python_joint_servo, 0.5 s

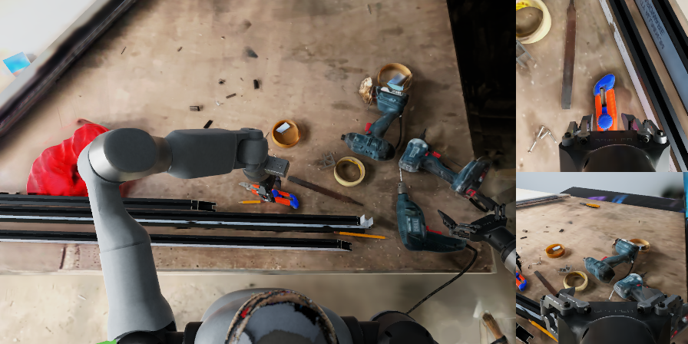R joints -143 48 111 120 55 -30 -48, 303 -472 267, 77 30 -56, 36 -93 0, 102. L joints 144 77 -75 -89 -62 19 36, 406 -50 29, -12 -29 -95, -93 38 0, 47. Camera 54 29 1257, 33 -2 -94, -4 -100 1
right.servo_j([-2.492, 0.834, 1.934, 2.100, 0.964, -0.526, -0.840])
right.gripper.move(0.102)
left.servo_j([2.519, 1.336, -1.306, -1.558, -1.084, 0.330, 0.626])
left.gripper.move(0.047)

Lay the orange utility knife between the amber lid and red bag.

left.servo_j([2.557, 1.326, -1.329, -1.548, -1.058, 0.349, 0.619])
